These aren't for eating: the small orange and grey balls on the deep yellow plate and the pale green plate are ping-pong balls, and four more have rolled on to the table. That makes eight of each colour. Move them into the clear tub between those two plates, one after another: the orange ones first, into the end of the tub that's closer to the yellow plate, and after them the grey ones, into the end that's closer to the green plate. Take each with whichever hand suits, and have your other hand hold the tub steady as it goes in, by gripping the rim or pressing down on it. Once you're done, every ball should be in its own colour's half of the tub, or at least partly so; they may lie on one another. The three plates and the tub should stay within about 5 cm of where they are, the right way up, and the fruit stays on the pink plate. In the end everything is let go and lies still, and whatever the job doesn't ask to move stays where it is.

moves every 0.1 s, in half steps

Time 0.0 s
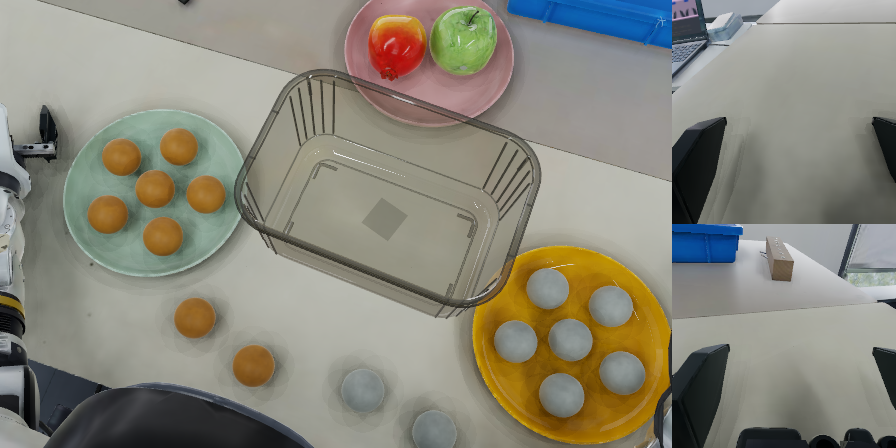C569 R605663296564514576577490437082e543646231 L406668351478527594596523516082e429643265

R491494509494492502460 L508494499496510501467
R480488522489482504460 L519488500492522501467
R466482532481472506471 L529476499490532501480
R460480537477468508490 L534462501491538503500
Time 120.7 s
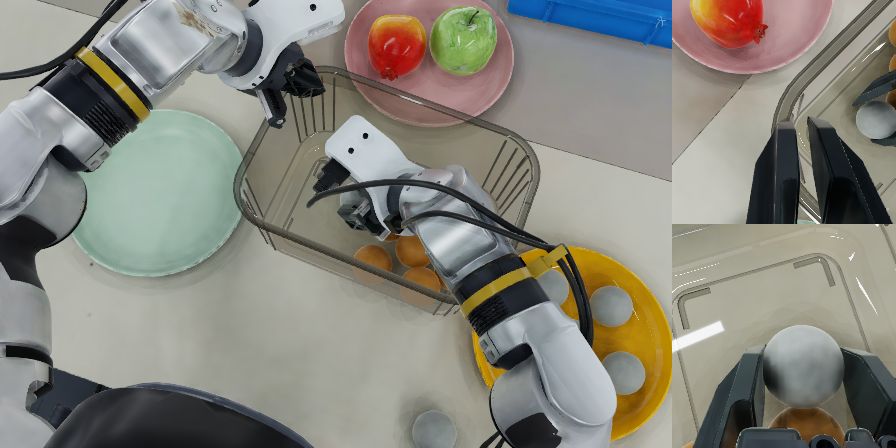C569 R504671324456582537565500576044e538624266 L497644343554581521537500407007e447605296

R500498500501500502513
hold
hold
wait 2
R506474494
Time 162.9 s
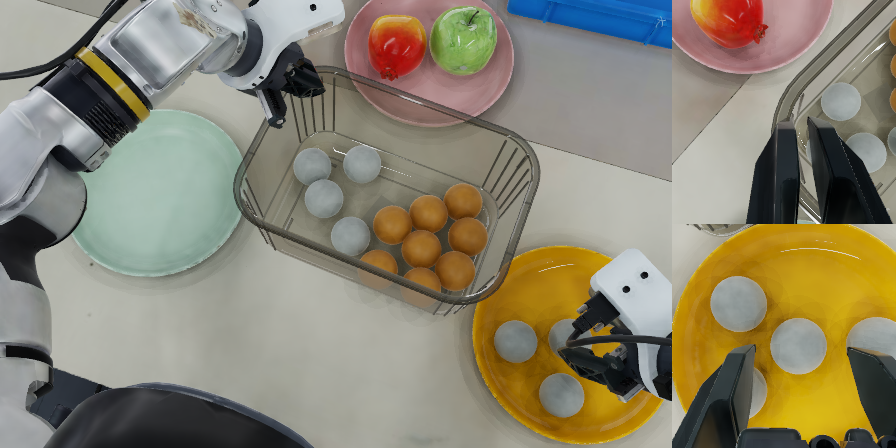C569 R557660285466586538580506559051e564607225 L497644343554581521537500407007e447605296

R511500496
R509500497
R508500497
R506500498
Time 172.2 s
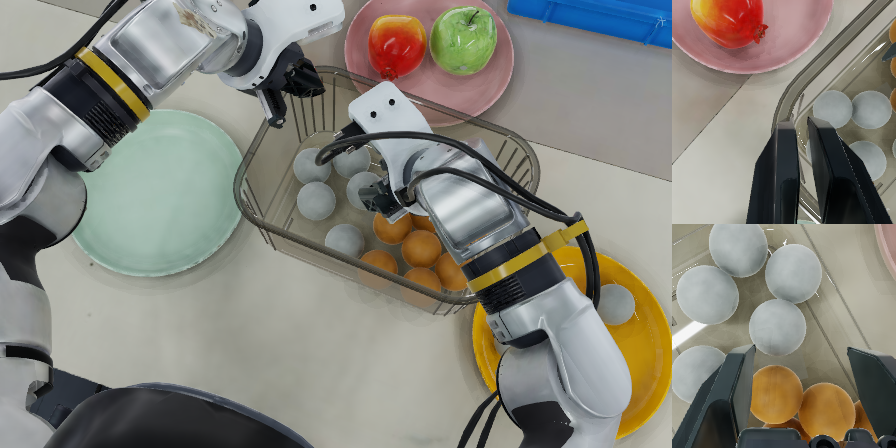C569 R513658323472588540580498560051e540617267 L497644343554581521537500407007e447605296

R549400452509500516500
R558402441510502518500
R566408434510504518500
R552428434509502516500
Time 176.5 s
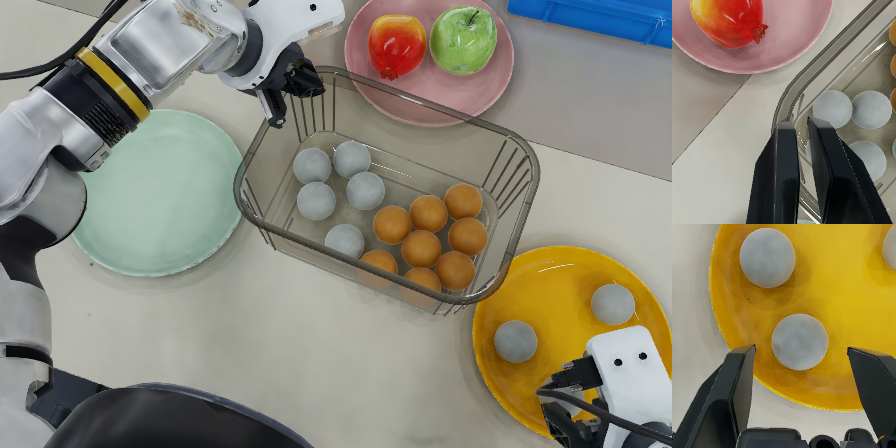C569 R553660271483586548597505525051e560608208 L497644343554581521537500407007e447605296

R495538510
R496536508
R497532505497502499500
R498528501
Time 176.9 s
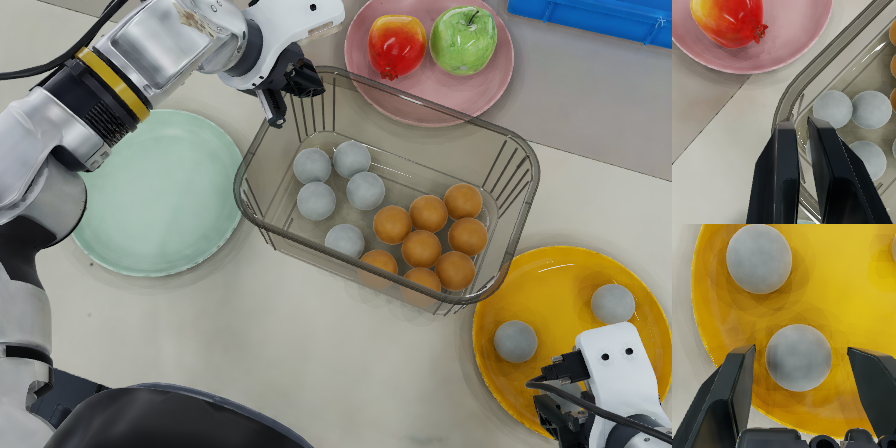C569 R553665273484586549597505524051e561611210 L497644343554581521537500407007e447605296

R496526499
R498522501
R499520503
R499520503
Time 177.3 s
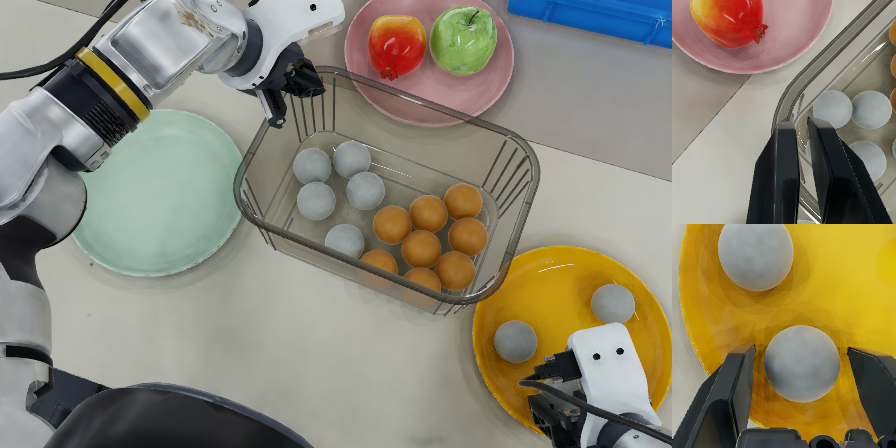C569 R552669273484586548597505523051e561614211 L497644343554581521537500407007e447605296

R499514503
R498506501
hold
hold
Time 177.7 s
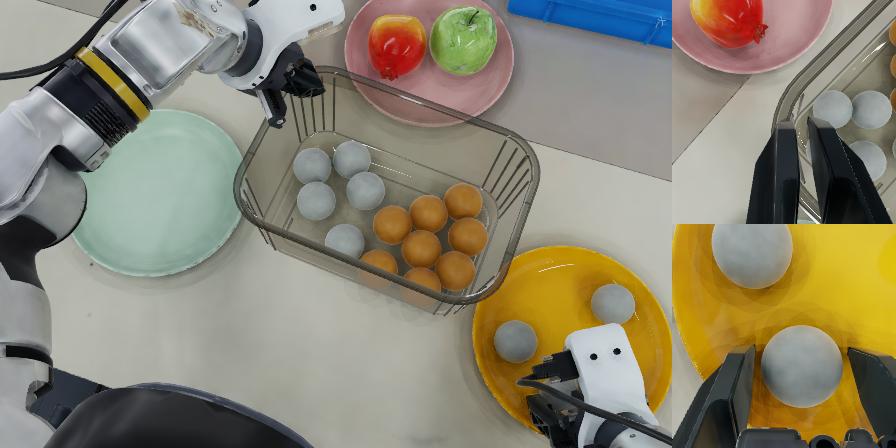C569 R552670273485586548597505523051e561615211 L497644343554581521537500407007e447605296

hold
hold
hold
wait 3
R500500500502500499472
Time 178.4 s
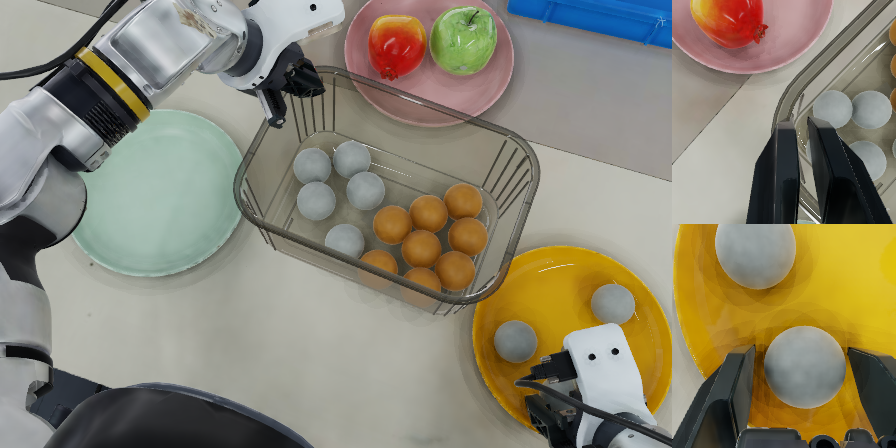C569 R552670273484586548597505523046e561615211 L497644343554581521537500407007e447605296

R500500500501500497472
R501500502502500499484
R501500502500500500492
R501500502500500500492
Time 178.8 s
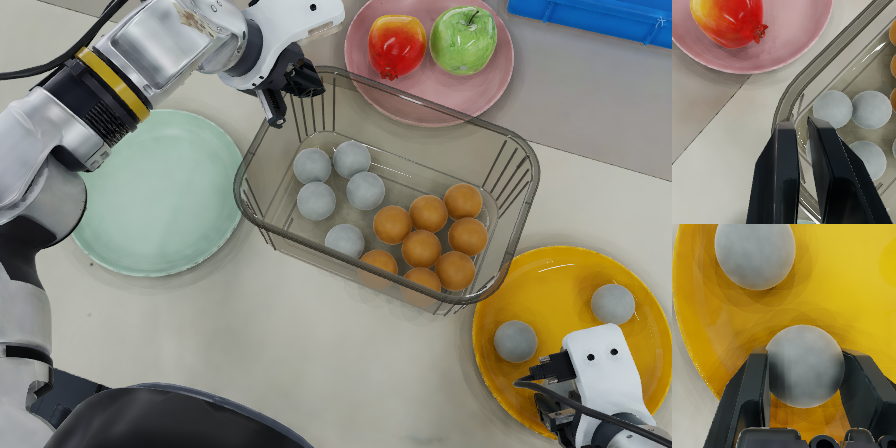C569 R552670274485586549597504523033e561615211 L497644343554581521537500407007e447605296

R502500499500500500492
R496474518501496502490
R492446540503490503490
R487416561504486505490
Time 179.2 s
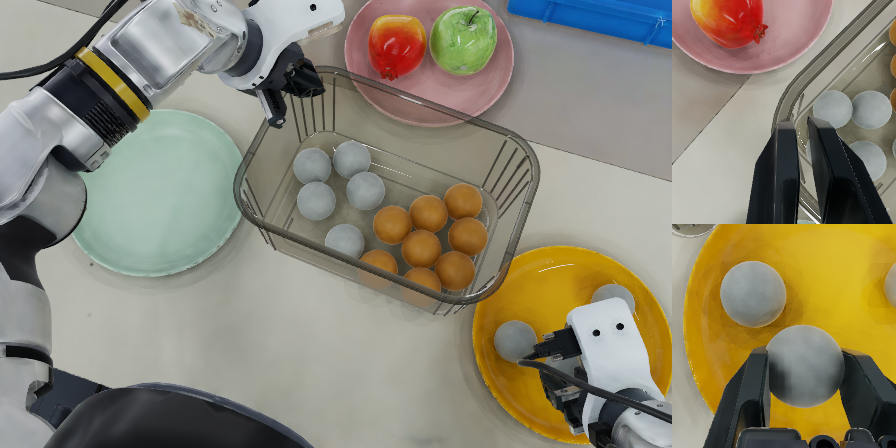C569 R552662280484584552596501528033e562614215 L497644343554581521537500407007e447605296

R483410563503484508490
R480406559500482506490
R477406558498482507490
R469418559496482506490
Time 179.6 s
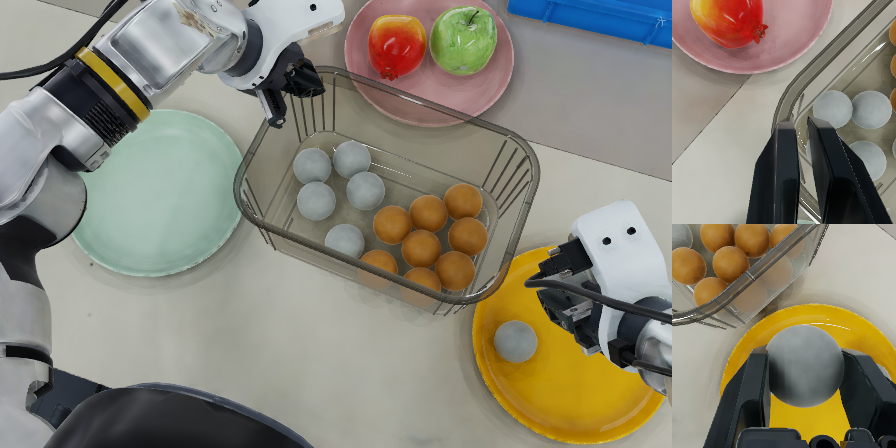C569 R547642294474580554591502541033e564610229 L497644343554581521537500407007e447605296

R465428565495482504490
R456464559494486500490
R457492554492490496490
R452506552492488496490
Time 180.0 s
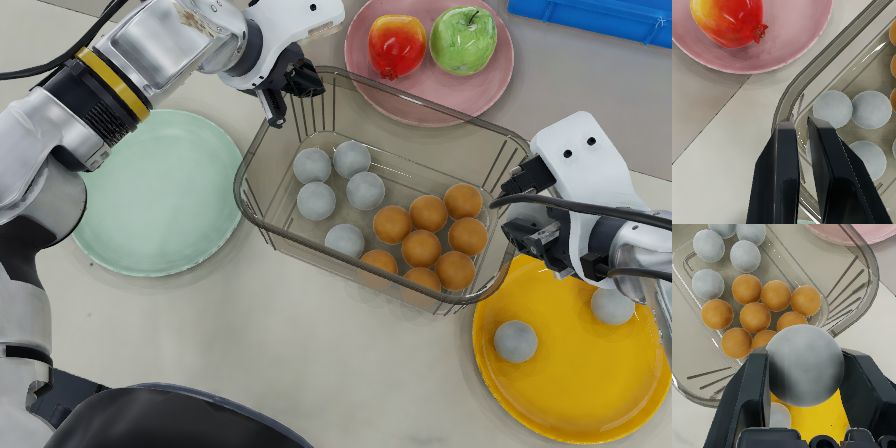C569 R537635305467580549586504551033e561608245 L497644343554581521537500407007e447605296

R471500539496494495490
R472518537496496495490
R462532538496494495490e475498540
R448538547497490492490e466500549
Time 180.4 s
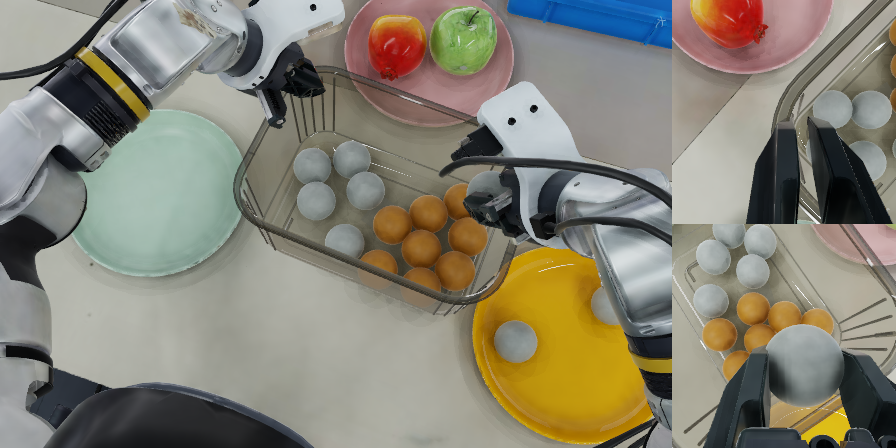C569 R531639312467583545584503555033e556608254 L497644343554581521537500407007e447605296

R465526535498494494490
R460534530497494497490
R462538532498496494490
R453548537497494492490
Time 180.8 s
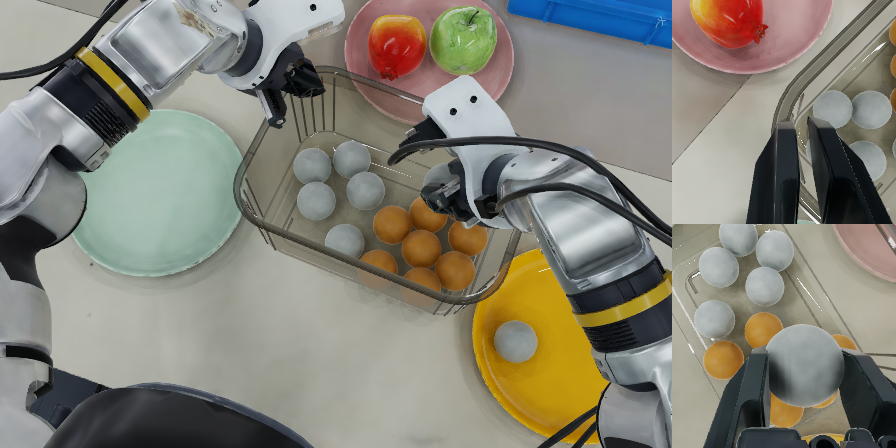C569 R522647317466585540581504558033e551610260 L497644343554581521537500407007e447605296

R474534530499498492490
R475538527499498492490
R469544527499498492490
R459554528499496492490
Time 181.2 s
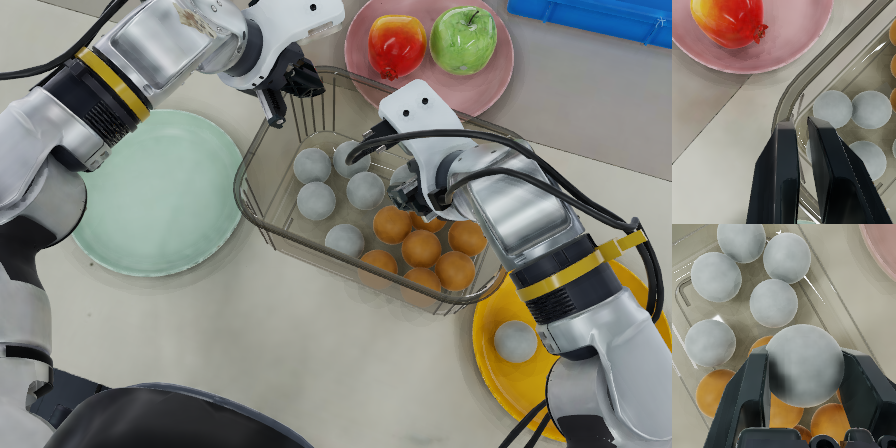C569 R516656321468587537580503560033e544614265 L497644343554581521537500407007e447605296

R472542522499498492490
R487536517502500493490
R492534513
R493526511
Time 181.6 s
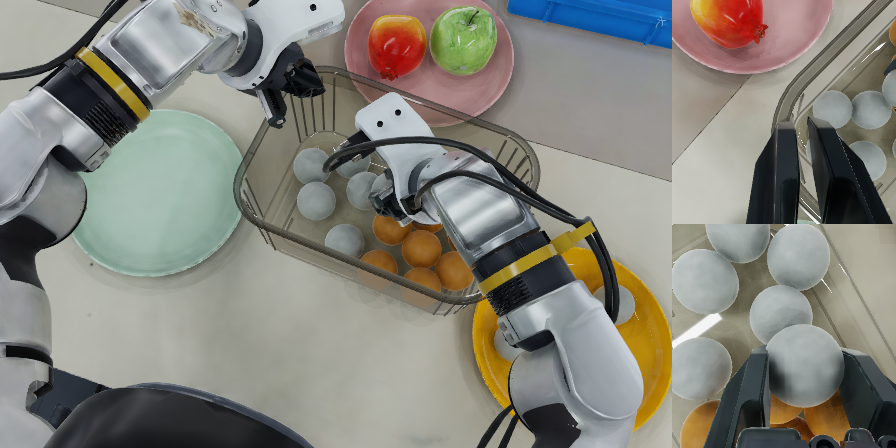C569 R513664323470588536580502560033e540617267 L497644343554581521537500407007e447605296

R493518511
R491516509
R489514510
R491512509
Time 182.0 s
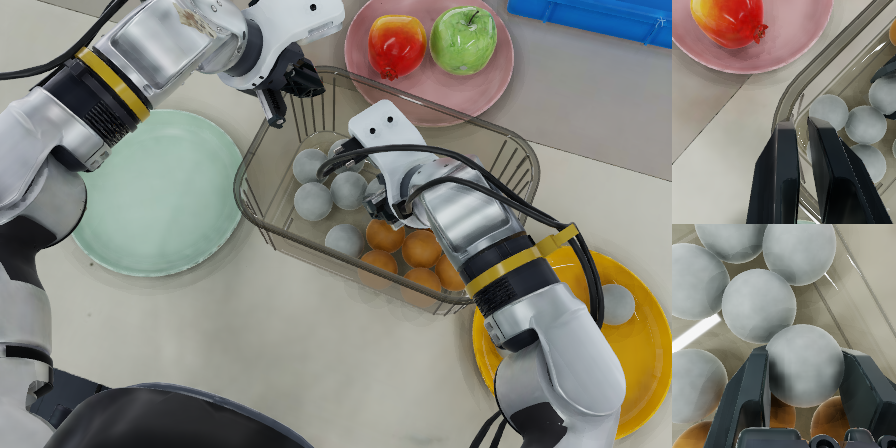C569 R511668324470588537580502560033e538619268 L497644343554581521537500407007e447605296

R494508508
R490506508501496496490
R489504510
R487502511
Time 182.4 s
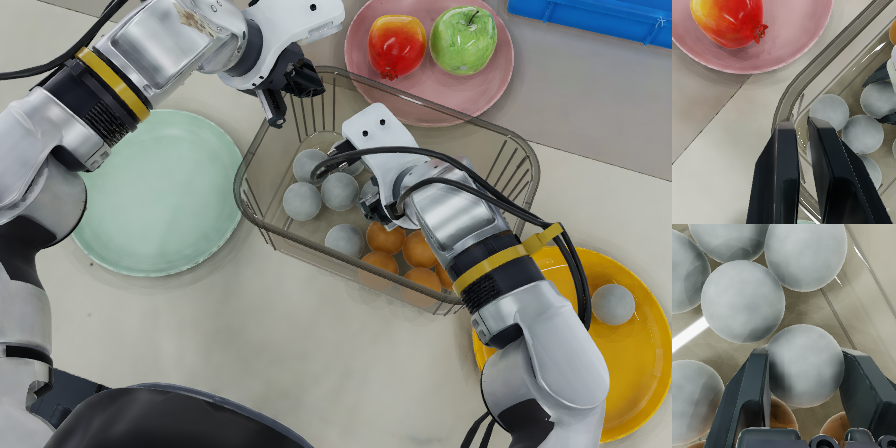C569 R510671324471589536580501560033e536620268 L497644343554581521537500407007e447605296

R491498509
R493498504
R496498501
R494498502
R494496502
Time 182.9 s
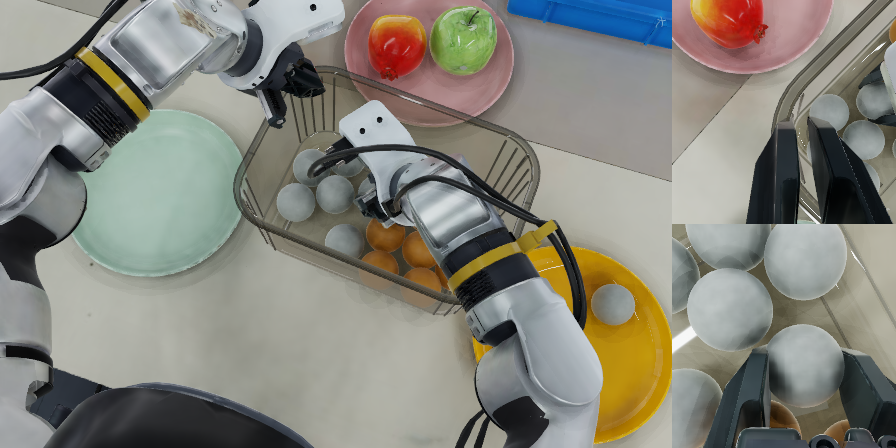C569 R510671325471589537580501560033e535620269 L497644343554581521537500407007e447605296

R496496501
R496498501
R496498501
hold
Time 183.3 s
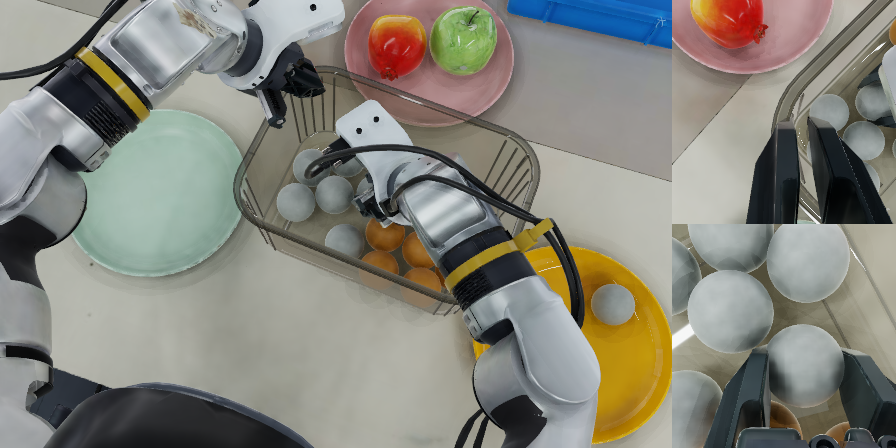C569 R509671325472589537579500561033e534620269 L497644343554581521537500407007e447605296

hold
hold
hold
hold
R500498500500500500520
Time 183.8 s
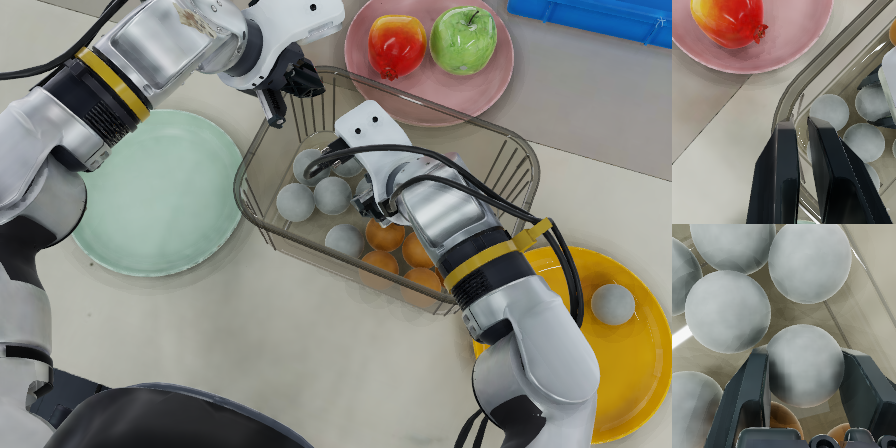C569 R509671325472589537579500561035e534620269 L497644343554581521537500407007e447605296

R500498500500500500520
R500498500500500500513
hold
hold
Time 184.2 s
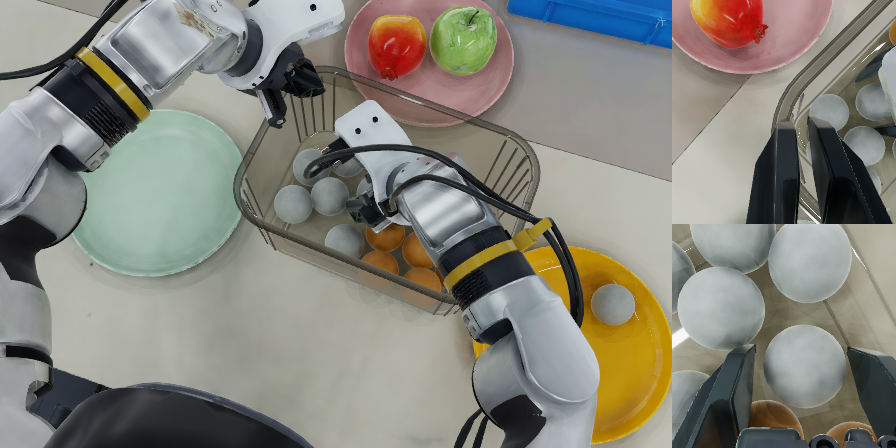C569 R509671325472589537579500561051e535619269 L497644343554581521537500407007e447605296

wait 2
R505474496
R511450488
R523430482501494504500
R528424476501486508500
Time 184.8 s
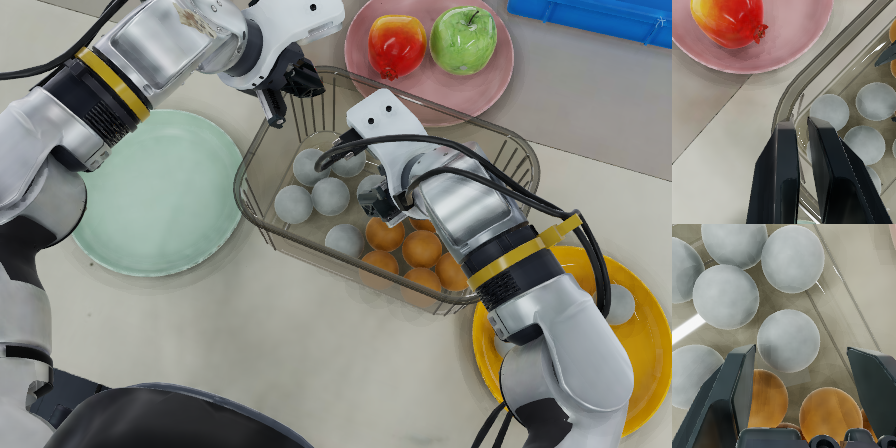C569 R513662324472589537578498562051e540615267 L497644343554581521537500407007e447605296

R546414466502476512500
R559410455502470512500
R561410444504464513500
R564414439506462511500
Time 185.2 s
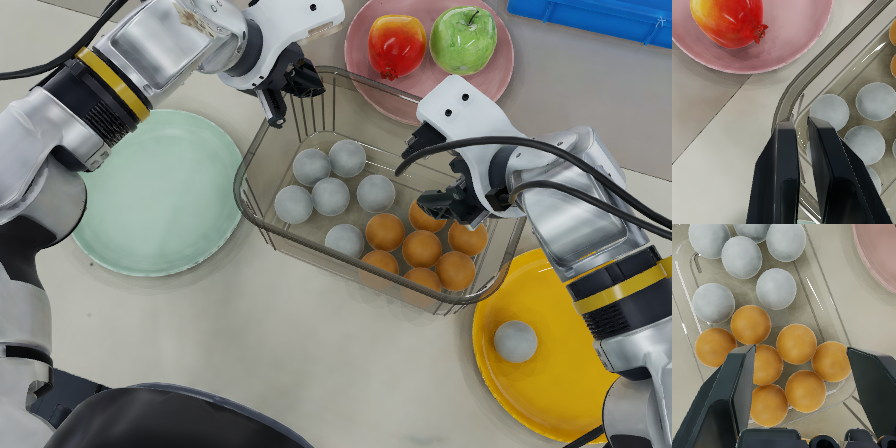C569 R526645316460585533568503573051e552606259 L497644343554581521537500407007e447605296

R554434442505464509500
R547452446504468507500
R549462450504472507500
R535474465504480505500
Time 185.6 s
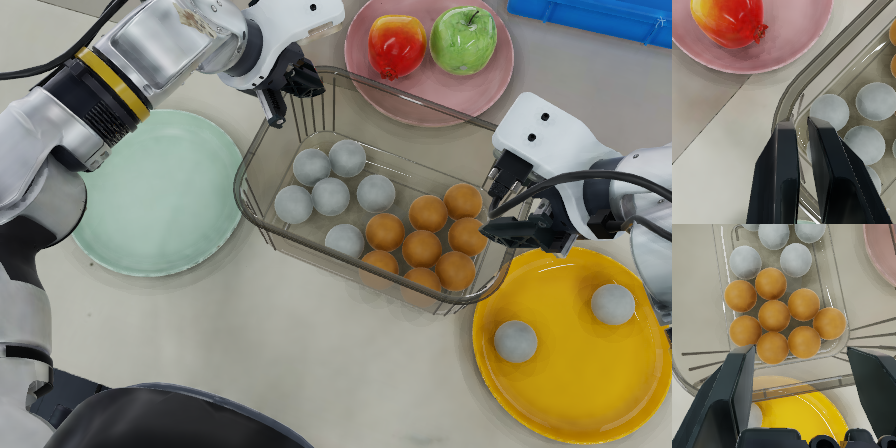C569 R535636306451583528554503584051e559601249 L497644343554581521537500407007e447605296

R536498463502480506500
R543518452502480506500
R557526443502478506500
R536514463503482503500
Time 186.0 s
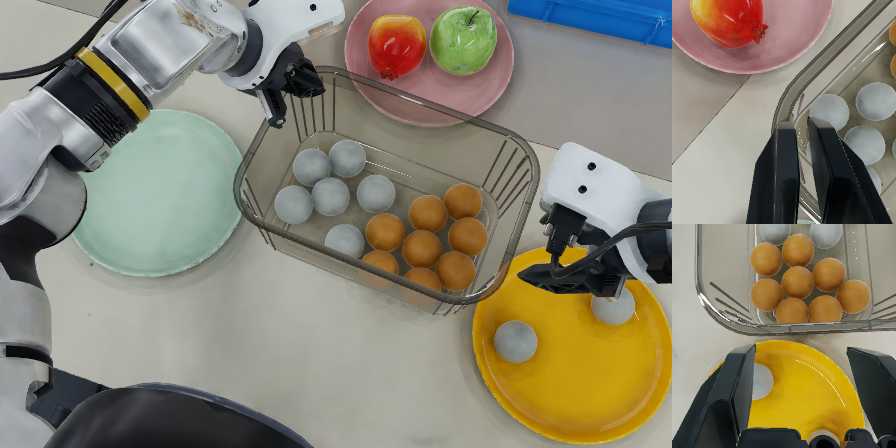C569 R542639298445581520542506591051e562603242 L497644343554581521537500407007e447605296

R520526470505482503500
R516546467503482503500
R518560460503482503500
R516542472505486503500
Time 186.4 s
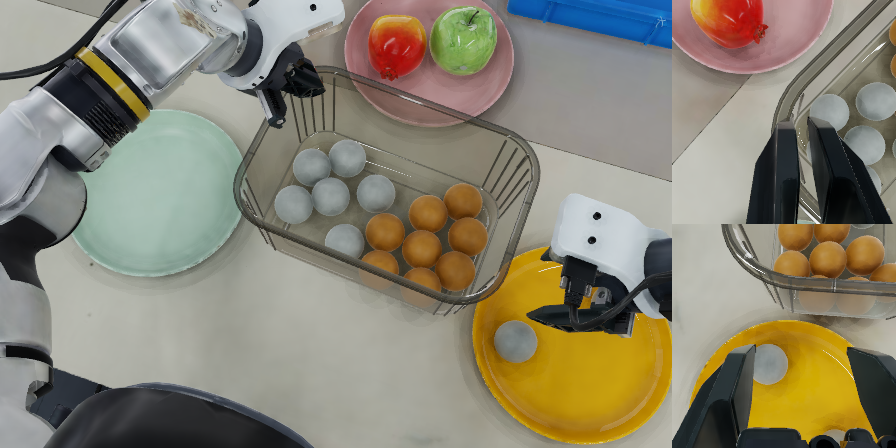C569 R544647291441580514531506595051e563606239 L497644343554581521537500407007e447605296

R511538475503490501500
R508536480503492501500
R506538481500494500500
R505532484502496499500
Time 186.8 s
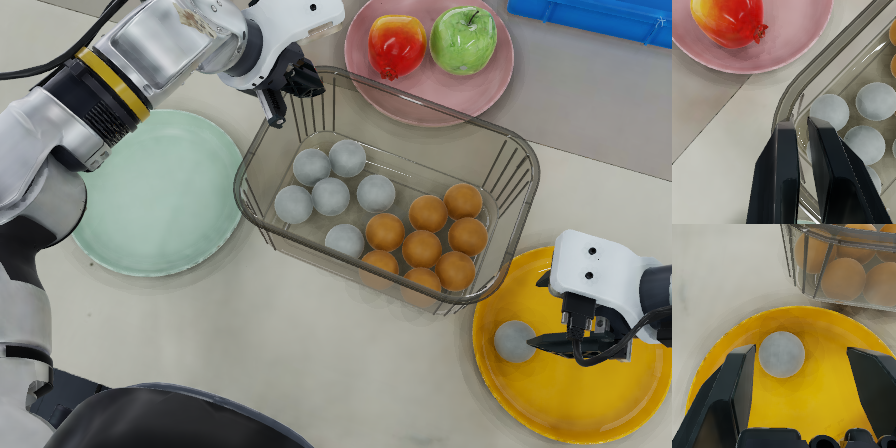C569 R544653287440579511525505597051e563609237 L497644343554581521537500407007e447605296

R504526486500496500500
R504522488
R508518491501498502500
R505520490
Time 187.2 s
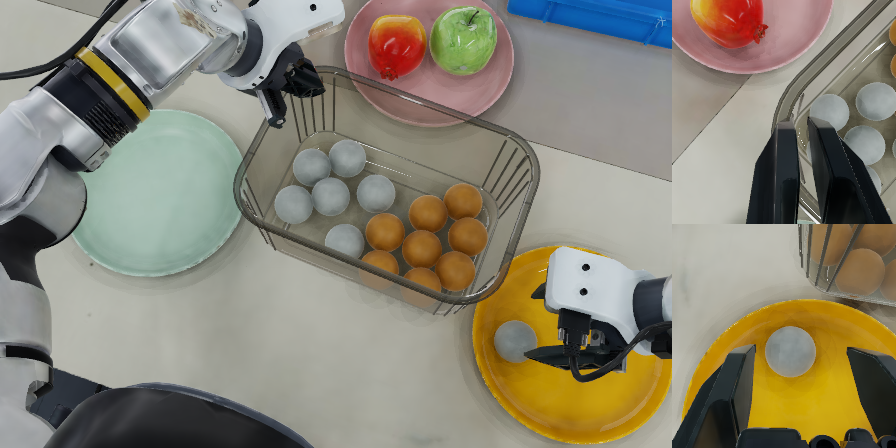C569 R544656286439579509521505598051e563610237 L497644343554581521537500407007e447605296

R505518490e500498500
R505518490500500500500e500496500
R504512492
R504508494
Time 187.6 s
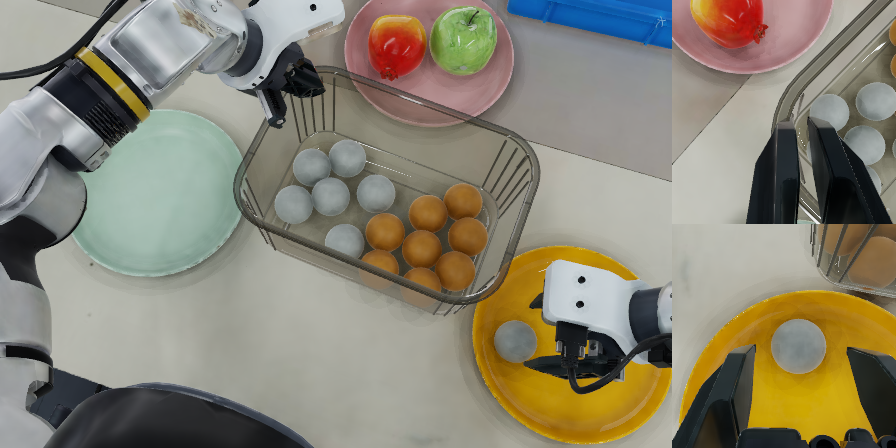C569 R545659284440580508519505598051e563610237 L497644343554581521537500407007e447605296

R504504499
R504502499
R504502499
hold
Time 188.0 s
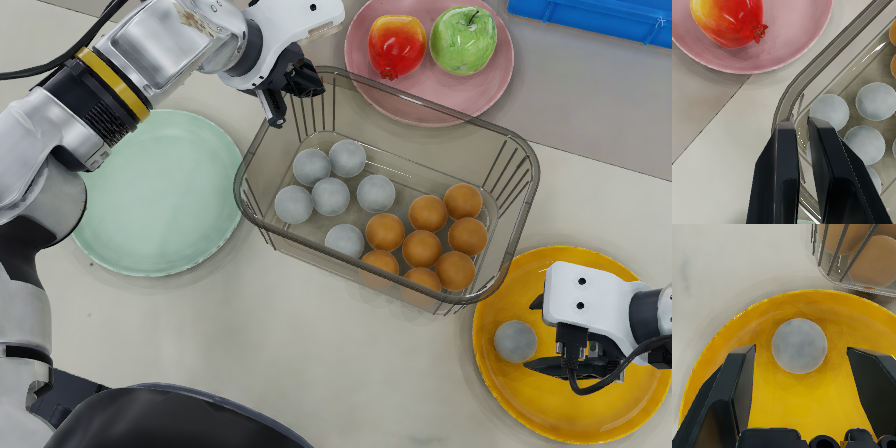C569 R545659284440579508520505598051e563610237 L497644343554581521537500407007e447605296

hold
hold
hold
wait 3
R494516502502498499500
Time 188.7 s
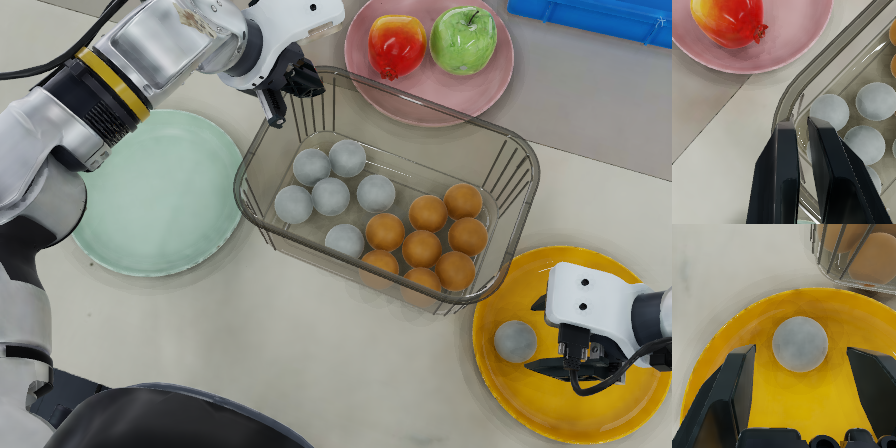C569 R545660284439579509521505598051e563611236 L497644343554581521537500407007e447605296

R489530504502496499500
R486536503502494499500
R489534499501494497500
R493530498501494497500
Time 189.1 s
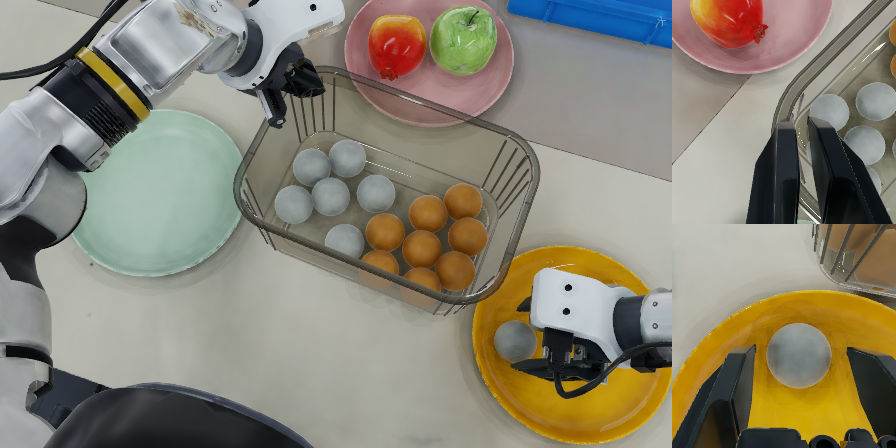C569 R543664285439578510519503598051e563613238 L497644343554581521537500407007e447605296

R493526498501494497500
R494522500501494496500
R495520497
R495522497
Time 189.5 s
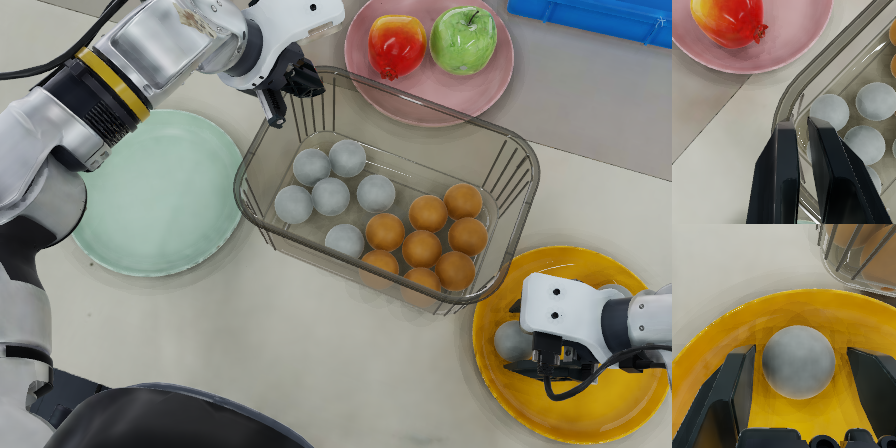C569 R542667285439579510518502598051e562615239 L497644343554581521537500407007e447605296

R495522497
R497516497
R499510496
R498506494
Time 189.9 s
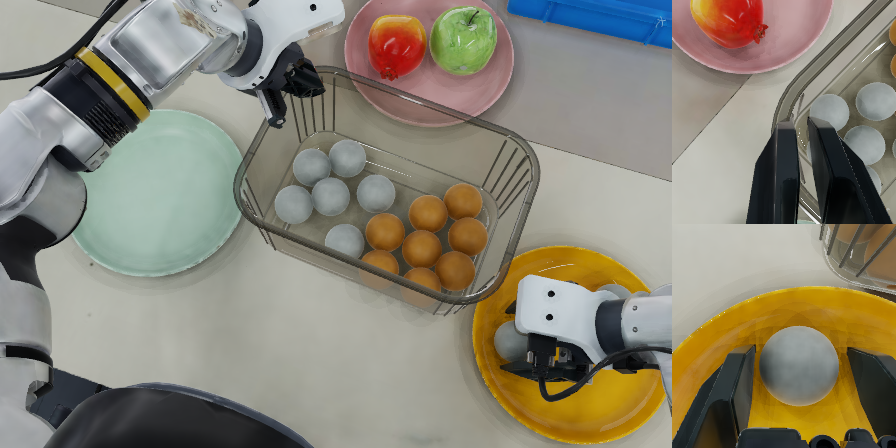C569 R541669285439579510518501598051e562616239 L497644343554581521537500407007e447605296

R498506494
R498506494
R499506496
R499504496
R497502499
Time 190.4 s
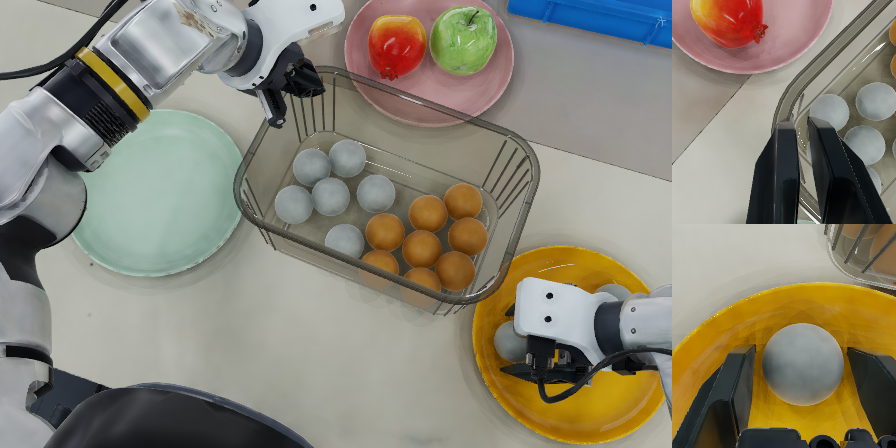C569 R542670285440579509517502599051e562616239 L497644343554581521537500407007e447605296

hold
hold
hold
hold
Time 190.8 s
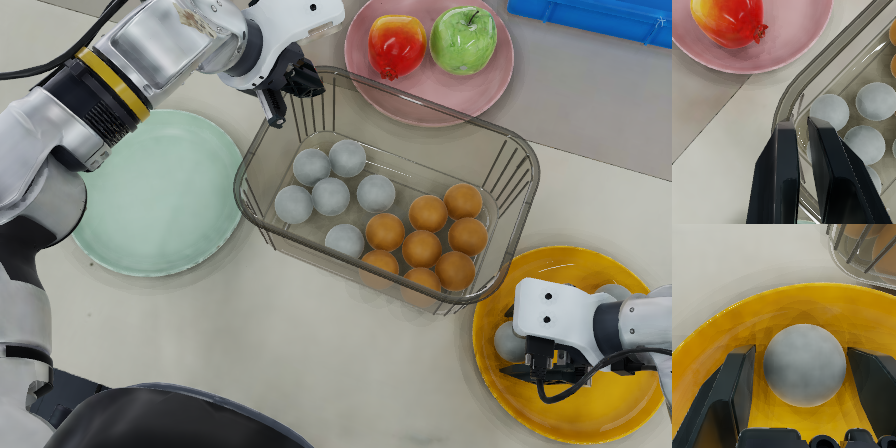C569 R541670285440580508517502599051e562616239 L497644343554581521537500407007e447605296

R500500500503498501473
R500500500503498501473
R501500502500498500484
R502500499500500500491
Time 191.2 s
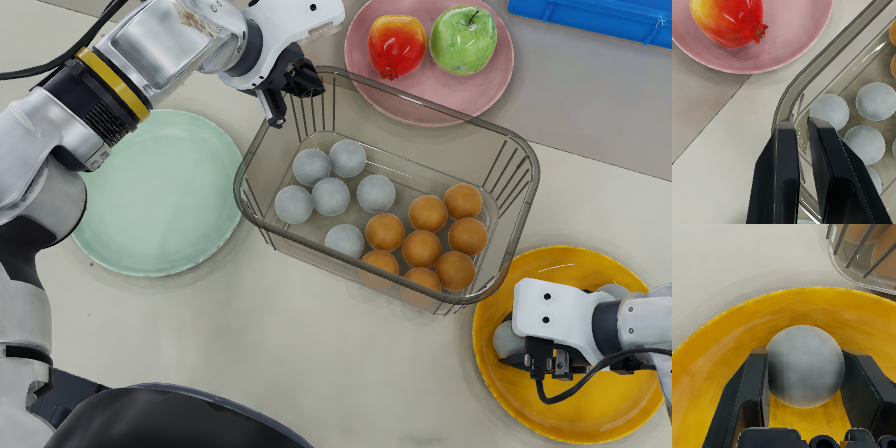C569 R541670285439579508516501599033e562616239 L497644343554581521537500407007e447605296

R502500499500502500491
R502500499500502500491
R508468497502500499490
R510434499504498501490
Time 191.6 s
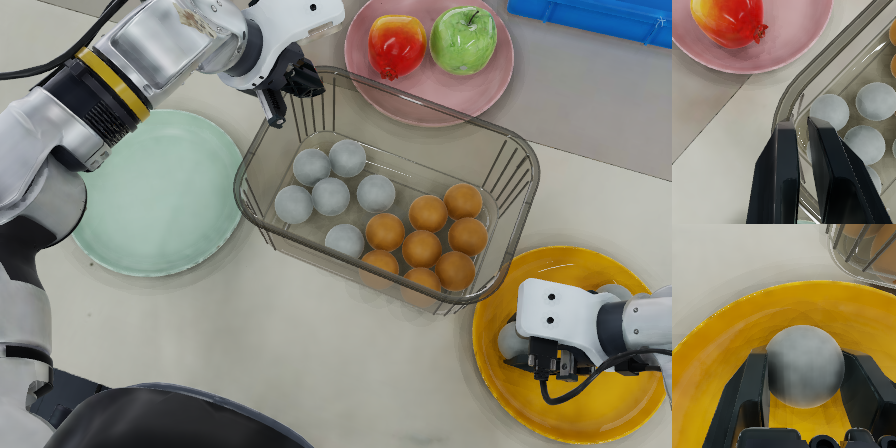C569 R543667284441580509516501599033e562614239 L497644343554581521537500407007e447605296

R513396513509496501490
R507378527509496503490
R496374539511496501490
R488376546511498501490
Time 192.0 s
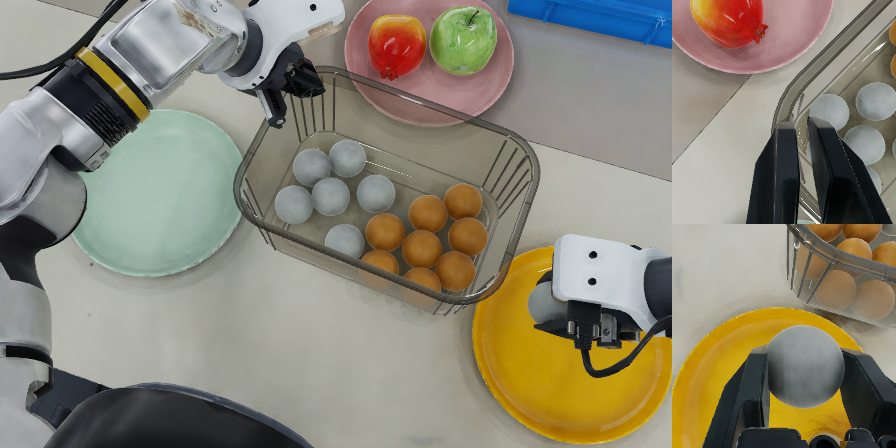C569 R544647290442580512513494599033e563606239 L497644343554581521537500407007e447605296

R470408548509498501490
R456436551507498502490
R448456551505496503490
R467470534
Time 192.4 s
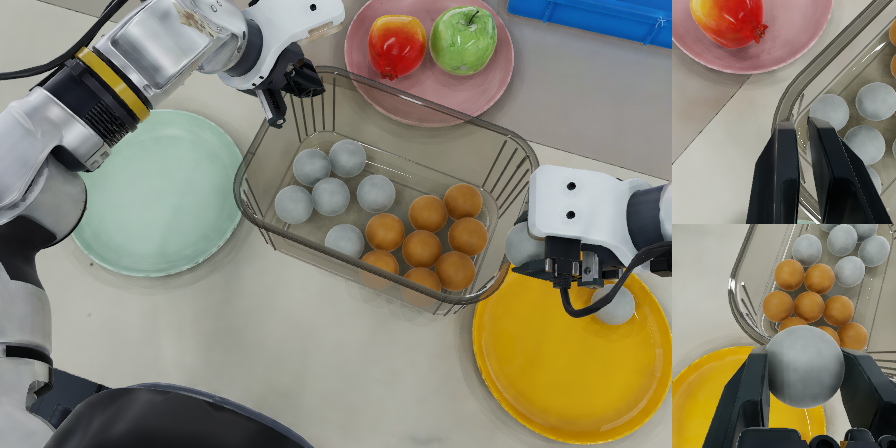C569 R536635298441579514510490599033e561603245 L497644343554581521537500407007e447605296

R467494534
R454510540504498499490
R439516552504496499490
R462512538
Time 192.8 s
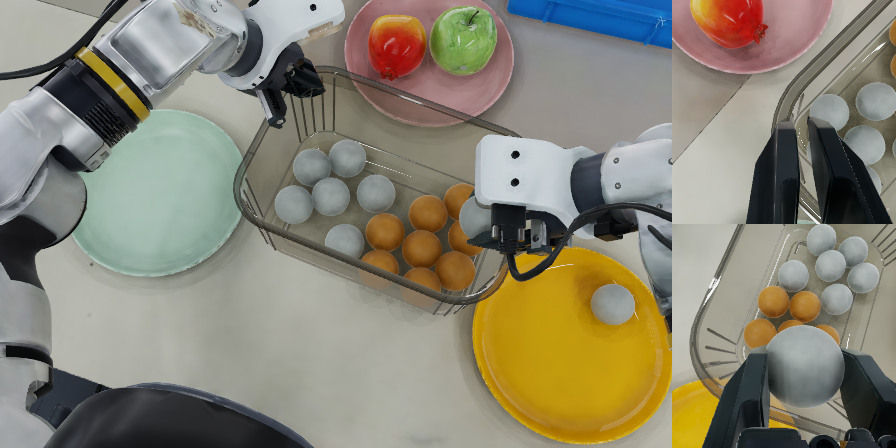C569 R528637305440579512507490599033e557604252 L497644343554581521537500407007e447605296

R467520534503500497490e480498530
R459530535e477502533
R443540538503496497490
R461528528
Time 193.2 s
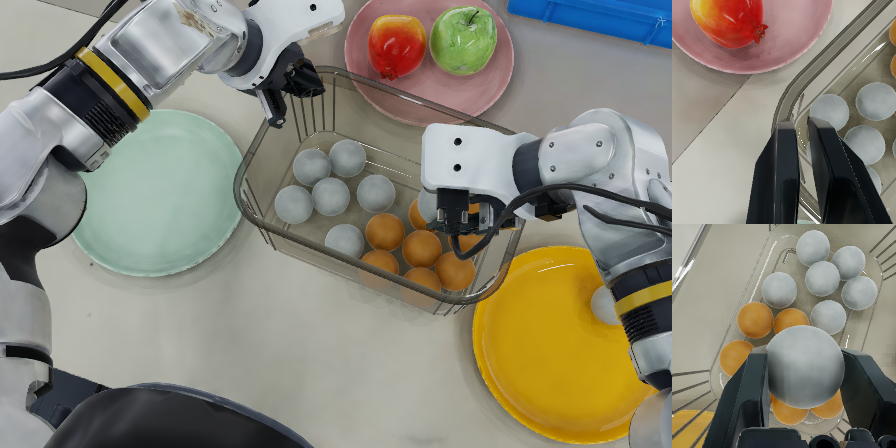C569 R520643310441580512505489599033e553605258 L497644343554581521537500407007e447605296

R465530527
R461538528
R447550530503500497490
R468534525
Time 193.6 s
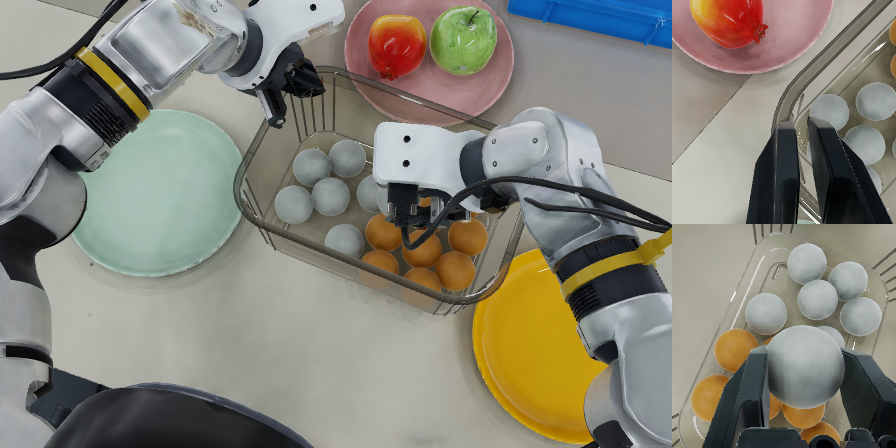C569 R511650314441580512505489599033e547609263 L497644343554581521537500407007e447605296

R465538522
R461546523503502497490
R453554522
R471538520505502496490
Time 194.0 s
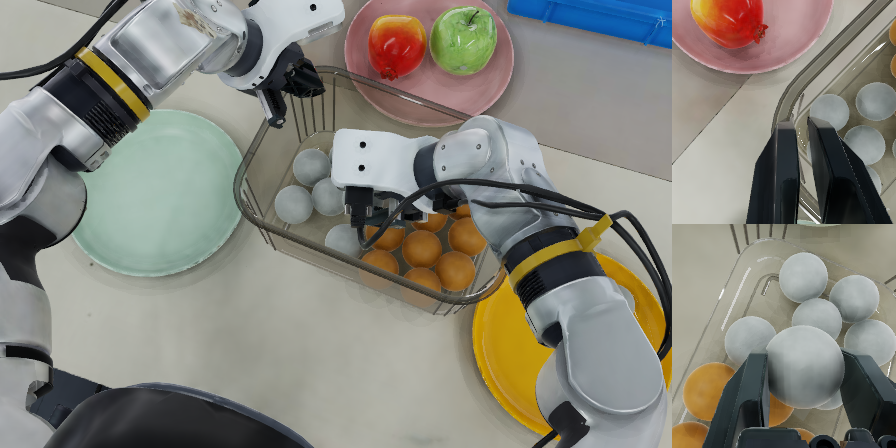C569 R504658317442580513505488599033e542613267 L497644343554581521537500407007e447605296

R484536516505502496490
R489538510
R491532505
R494524508
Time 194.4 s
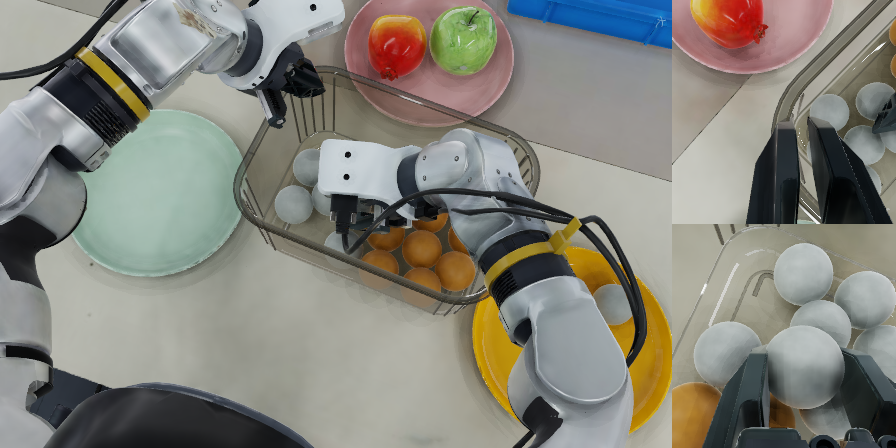C569 R502664319442580514506487599033e538617268 L497644343554581521537500407007e447605296

R492520507
R489522506501500497490
R492522503
R496520501
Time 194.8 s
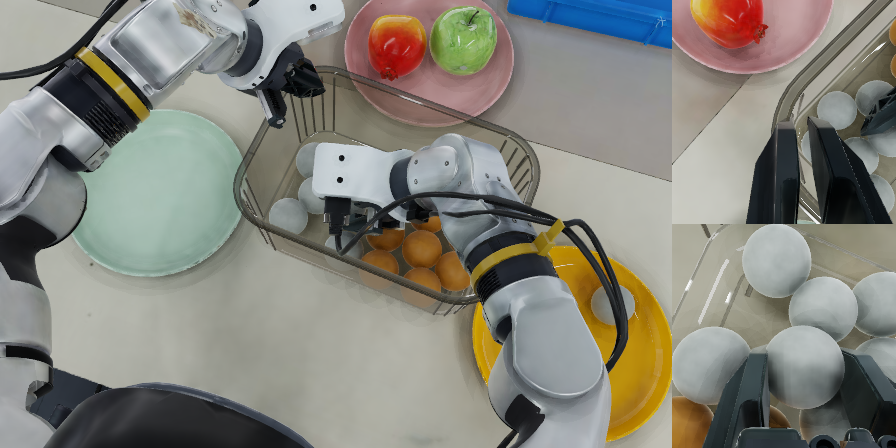C569 R500668320443581515507487599033e535619269 L497644343554581521537500407007e447605296

R493512504
R489510506
R489512504501500497490
R491508503
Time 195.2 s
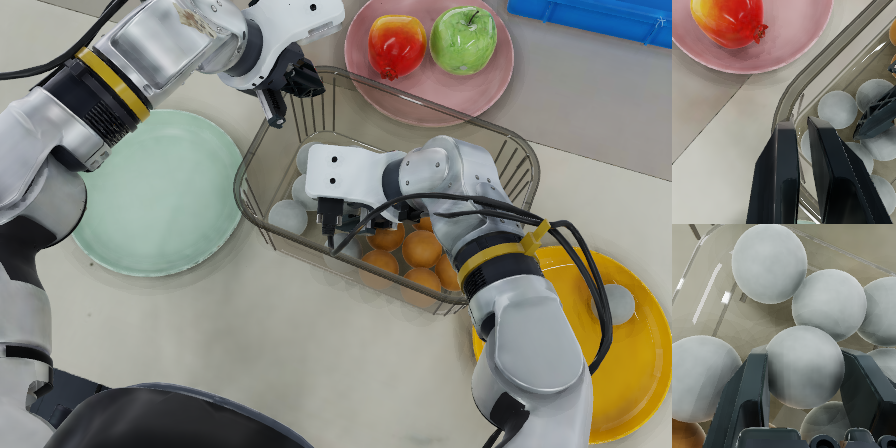C569 R499670321443581515507486599033e533620270 L497644343554581521537500407007e447605296

R494504502
hold
hold
hold
hold
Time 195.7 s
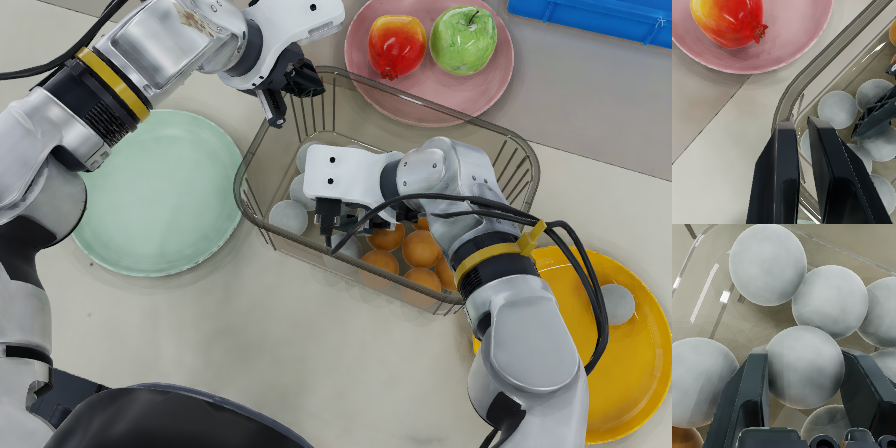C569 R499670321443581515508486599033e532620270 L497644343554581521537500407007e447605296

hold
hold
hold
hold
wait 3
